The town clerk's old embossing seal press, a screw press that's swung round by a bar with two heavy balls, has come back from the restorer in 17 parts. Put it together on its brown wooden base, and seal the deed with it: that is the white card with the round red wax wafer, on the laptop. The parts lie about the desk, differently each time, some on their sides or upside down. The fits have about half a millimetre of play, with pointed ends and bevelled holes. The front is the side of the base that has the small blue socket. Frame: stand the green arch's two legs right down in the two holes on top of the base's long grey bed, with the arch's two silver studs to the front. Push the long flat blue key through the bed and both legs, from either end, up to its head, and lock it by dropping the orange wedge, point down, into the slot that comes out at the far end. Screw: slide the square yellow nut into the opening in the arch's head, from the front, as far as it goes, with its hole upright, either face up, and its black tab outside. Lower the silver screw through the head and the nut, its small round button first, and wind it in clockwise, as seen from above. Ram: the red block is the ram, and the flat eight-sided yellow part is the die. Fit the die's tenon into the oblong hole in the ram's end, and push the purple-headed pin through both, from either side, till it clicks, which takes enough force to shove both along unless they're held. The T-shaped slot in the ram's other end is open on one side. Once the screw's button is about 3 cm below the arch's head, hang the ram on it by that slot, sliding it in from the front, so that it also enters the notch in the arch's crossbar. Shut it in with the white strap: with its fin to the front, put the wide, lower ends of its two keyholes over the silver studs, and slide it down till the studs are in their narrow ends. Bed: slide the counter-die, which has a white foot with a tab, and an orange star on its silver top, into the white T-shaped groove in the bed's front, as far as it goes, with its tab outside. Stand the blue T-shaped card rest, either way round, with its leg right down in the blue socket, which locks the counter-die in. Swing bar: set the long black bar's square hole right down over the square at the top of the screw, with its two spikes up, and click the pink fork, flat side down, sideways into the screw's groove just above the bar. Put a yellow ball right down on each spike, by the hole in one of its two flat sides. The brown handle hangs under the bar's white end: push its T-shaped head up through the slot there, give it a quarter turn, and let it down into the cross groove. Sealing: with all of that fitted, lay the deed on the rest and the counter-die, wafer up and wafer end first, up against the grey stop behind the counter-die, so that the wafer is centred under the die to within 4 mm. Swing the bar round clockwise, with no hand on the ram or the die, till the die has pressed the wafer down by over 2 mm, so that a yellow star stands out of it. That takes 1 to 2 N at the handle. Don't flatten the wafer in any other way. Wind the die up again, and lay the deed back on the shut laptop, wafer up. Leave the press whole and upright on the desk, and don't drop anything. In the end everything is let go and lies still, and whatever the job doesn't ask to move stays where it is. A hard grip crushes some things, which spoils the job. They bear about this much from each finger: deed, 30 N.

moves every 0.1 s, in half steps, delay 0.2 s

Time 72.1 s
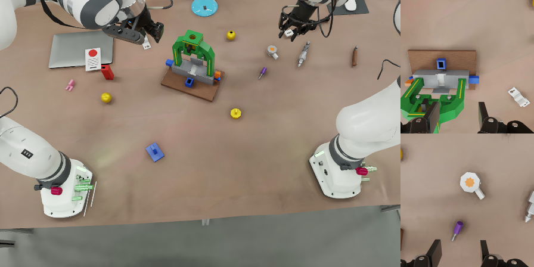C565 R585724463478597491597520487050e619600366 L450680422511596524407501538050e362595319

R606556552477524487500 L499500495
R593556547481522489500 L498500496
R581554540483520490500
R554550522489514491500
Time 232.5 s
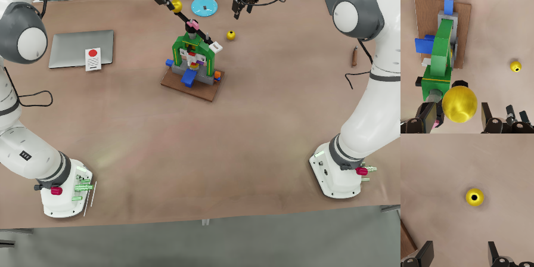C565 R538719491486599498576512564068e599618390 L469679463548587489525498597057e383608364

R515528522484460548500 L428492505504520505500
R511536518494464554500 L408518507506528506500
R511538518499468557500 L397534507508534507500
R512542519510476559500 L387544504507538508500
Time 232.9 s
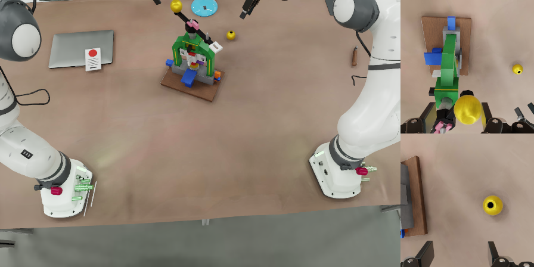C565 R541725495460588476544541580068e607629403 L456675465545588487536496593057e380607364

R511544518515478557500 L386546506508540507500
R511550518524484558500 L385546508509540508500
R508554518529488558500 L385548508509540508500
R511560518535496555500 L384546505508540509500
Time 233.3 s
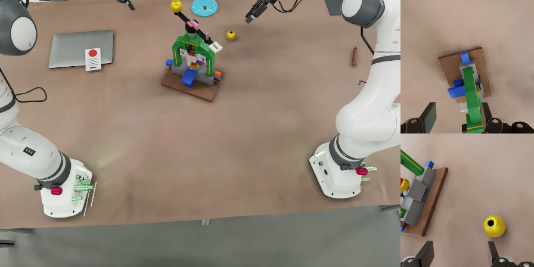C565 R544734499431567472508545589068e620640412 L432685466536591480562493578057e376608366

R511560518539500552500 L383546507508540509500
R501558514538504543500 L385548508509540508500
R495556513534506538500 L387548509509540508500
R482542511526506527500 L385548508509540508500
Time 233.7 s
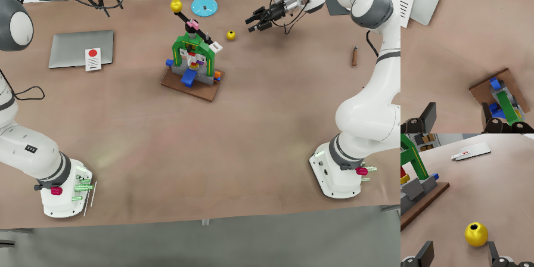C565 R547748502410541484491519598068e632653416 L407694468524594478583492555057e372608368

R479530509520504518500 L385548508509542508500
R478512506509502508500 L387546509509540508500
R479502504 L387548509509538508500
R489500503 L404540507508534507500
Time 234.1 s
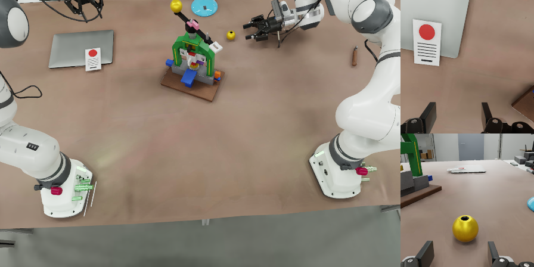C565 R545757503404527493493501600068e638664418 L386703469514597478595493530057e369608369

R496498502 L416534505508528507500
L447522504506520506500
L465514501502512504500
L487504499
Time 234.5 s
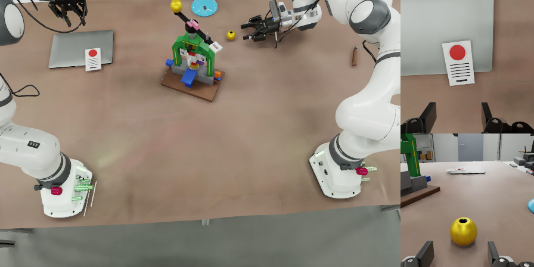C565 R542757504404526493493500600068e637666419 L363713471503598482600497503057e366609370

L495500501
hold
hold
hold
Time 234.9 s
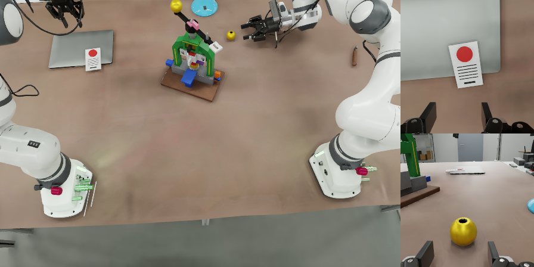C565 R542757504404526493493500600068e637666419 L360714471502598483600498499057e365609370

hold
R494502499
R487504499
R469510498
R457514498
R452516500
R458514501
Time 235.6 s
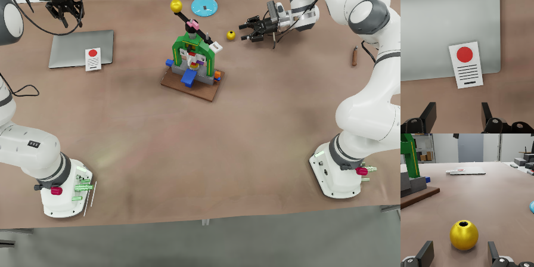C565 R538758503404526493493500600068e635667419 L360714471501598483600498499057e365609370

R464510502
R467510502
R476508502
R485506503
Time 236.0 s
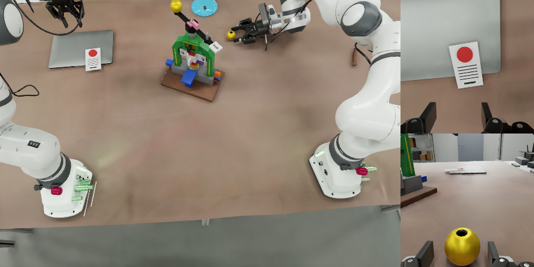C565 R530760503404526493493500600068e631669420 L360714471501598483600498499057e365609370

R495502501503500499460
R499500502503500499460
R499502502500500500460
R500500500500500500460
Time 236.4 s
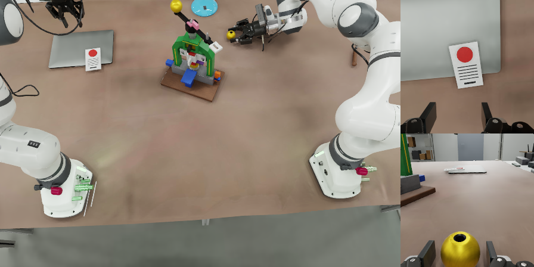C565 R527761503404526493493500600059e629671420 L360714471501598483600498499057e365609370

R500500500500500500460
R500500500500500500460
R500494500500500500460
R500486500
